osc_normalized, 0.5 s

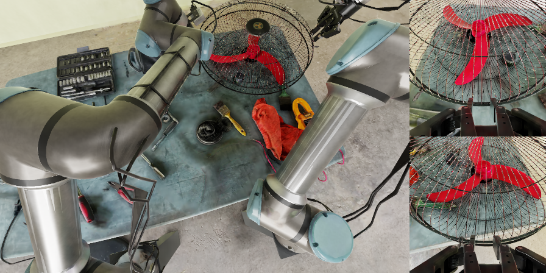R 702 -632 131, 8 39 -91, 97 -22 -1, 35. L 737 -127 125, 4 -42 -91, -100 -10 0, 33. Camera 148 4 757, 33 -8 -94, -25 -97 0

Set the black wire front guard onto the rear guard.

[0.009, -0.017, -0.051, 0.000, 0.000, 0.000, 1.00, 0.006, -0.017, -0.050, 0.000, 0.000, 0.000, 0.99]
